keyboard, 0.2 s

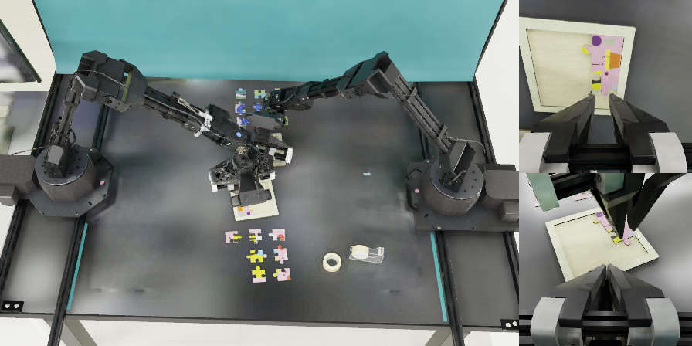R -6 1239 815, -24 41 -88, -97 -1 26, 0. L -38 1223 768, -2 100 1, -97 -2 -26, 13. Camera 1254, 0 83 56, 100 0 0

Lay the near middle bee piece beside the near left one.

L> a3 f6 w2 q1
